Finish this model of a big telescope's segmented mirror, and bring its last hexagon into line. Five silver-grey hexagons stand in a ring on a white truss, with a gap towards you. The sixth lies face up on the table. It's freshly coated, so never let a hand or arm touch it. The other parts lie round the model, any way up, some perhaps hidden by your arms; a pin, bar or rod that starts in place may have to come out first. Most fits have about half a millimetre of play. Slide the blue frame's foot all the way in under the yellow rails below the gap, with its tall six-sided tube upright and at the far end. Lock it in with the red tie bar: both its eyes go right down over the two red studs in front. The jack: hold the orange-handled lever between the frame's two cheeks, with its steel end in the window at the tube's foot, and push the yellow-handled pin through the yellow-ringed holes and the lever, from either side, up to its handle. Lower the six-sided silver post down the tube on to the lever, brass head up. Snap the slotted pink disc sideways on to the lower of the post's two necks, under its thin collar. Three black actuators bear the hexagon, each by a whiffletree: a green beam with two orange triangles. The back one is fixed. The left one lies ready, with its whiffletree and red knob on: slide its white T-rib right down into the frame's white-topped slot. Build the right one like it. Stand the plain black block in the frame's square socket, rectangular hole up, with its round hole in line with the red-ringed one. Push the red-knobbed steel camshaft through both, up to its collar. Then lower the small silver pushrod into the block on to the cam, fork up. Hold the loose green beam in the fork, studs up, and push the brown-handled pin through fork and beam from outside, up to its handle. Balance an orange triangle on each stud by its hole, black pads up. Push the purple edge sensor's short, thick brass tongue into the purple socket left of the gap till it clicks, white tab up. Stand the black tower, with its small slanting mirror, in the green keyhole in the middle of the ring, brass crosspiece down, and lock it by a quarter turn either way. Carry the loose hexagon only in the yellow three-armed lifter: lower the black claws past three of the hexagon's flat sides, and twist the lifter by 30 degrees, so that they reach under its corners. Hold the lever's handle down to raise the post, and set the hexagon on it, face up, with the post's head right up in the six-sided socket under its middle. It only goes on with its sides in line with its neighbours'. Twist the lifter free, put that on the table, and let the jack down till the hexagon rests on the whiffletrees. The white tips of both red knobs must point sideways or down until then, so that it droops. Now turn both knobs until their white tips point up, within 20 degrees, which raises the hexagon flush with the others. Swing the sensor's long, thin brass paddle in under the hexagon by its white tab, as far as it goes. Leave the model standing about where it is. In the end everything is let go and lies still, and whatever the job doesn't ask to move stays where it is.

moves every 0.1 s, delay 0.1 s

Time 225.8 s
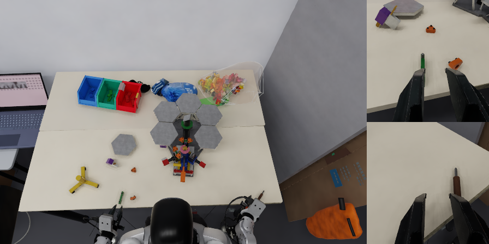C562 R582764299545548575582510444024e563724224 L435762290519531593598495482021e438721214

R503508488497504499500 L491512490495498504500
R502508488497503499500 L493510491496498503500
R502508488497503499500 L494509491496499502500
R502508488497503499500 L494510491496499502500
R503508487497504500500 L495510492495499502500
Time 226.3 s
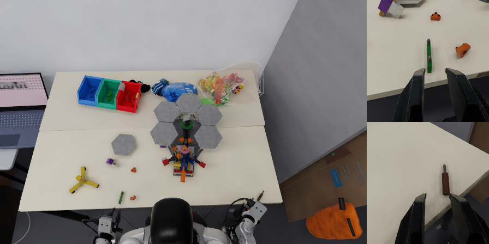C562 R584766297550548572579508440024e562725224 L433766288517536592598499483021e438722214

R502508488497503500500 L496509493496498502500
R500506490497502500500 L496506493496498501500
R498506492497501500500 L496505494497498500500
R497505493497500500500 L496504494497498500500
R497505494 L497503494
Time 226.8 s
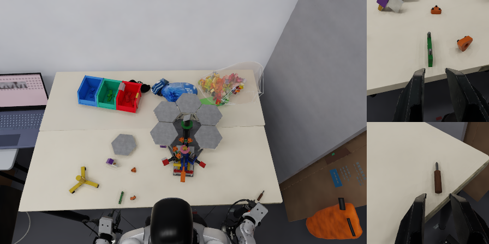C562 R585767295552548570577507437024e561725223 L433768287516538591598500482021e438722214

R497504494 L497503495
R497504494 L497503495
R497503495 L498502496
R498502498 L498501497
R499501499 L499501498
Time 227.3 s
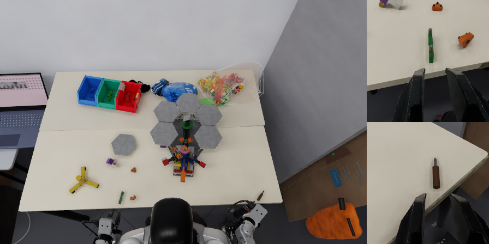C562 R585768294552550569578506437025e561725223 L432769286515540590599500483021e439722214

hold
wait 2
R505505505500500499500 L501503507
R509509510499500497500 L502507515
R509509508 L502506513
R509510506498500497500 L502506511
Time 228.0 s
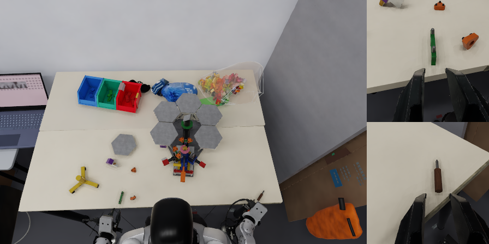C562 R586769296553549569578505437025e562727224 L432770289515540590599500484021e438723215

R509509506 L502506511
R510509508499500498500 L503506513
R507506504 L502505508
R505505504 L502504506
R505504505 L502503507
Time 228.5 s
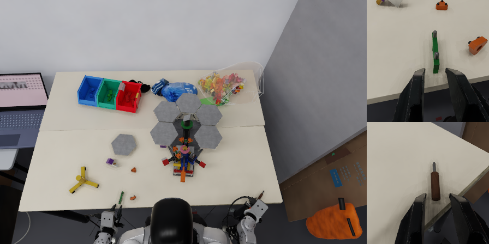C562 R589772298555548568577502436025e563730228 L432772293514541590599499485021e436727217

R505504506 L503503508
R505504506 L503503508
R505504506 L503503508
R505504506 L503503508
R504503504 L502502506
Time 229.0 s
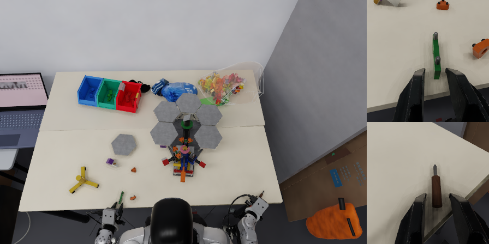C562 R591774301555548568577502437025e563732230 L433774296514541590599499485021e435729219

R503501502 L502501503
R501500502499500500476 L501500502501501500478
R501500502500500500476 L502499503501501500478
R501499502500500500489 L502498503501501500492
R501499502500500500492 L502498503501501500495
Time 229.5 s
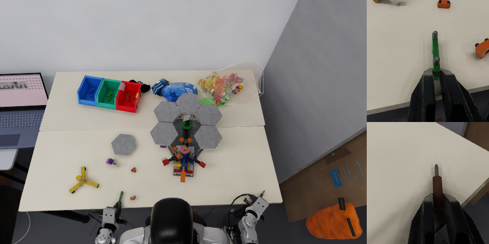C562 R591775301555548568578501437009e564732230 L433774296514541590599499485006e435729219

R501499501500500500492 L502498502501501500495
R501499501500500500492 L501498502501501500495
hold
hold
hold
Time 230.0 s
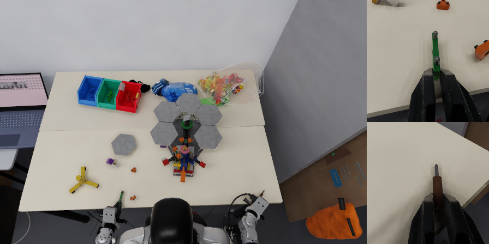C562 R591775301554549568578501437009e564732231 L433774297514541590599499485006e435729219

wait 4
R500494500 L500494500
R500488500 L500488500
R499483500 L499484499
R499482500 L498483499
R493484506502495500492 L506477506502498497495
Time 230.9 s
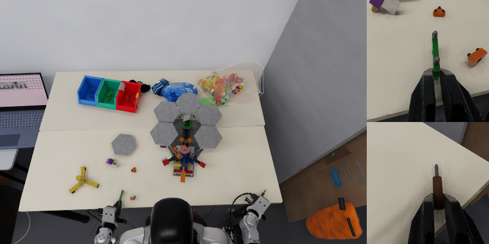C562 R592771301555549568578501437009e565730230 L434770297516540590598500482006e434727219

R487487511503490500492 L513471512505497493495
R483489514504487500492 L519467515506498491495
R488492510503490500492 L512478509504498493495
R488492510503490500492 L516479508503499493495
R485491512503488499492 L520478509503498491495
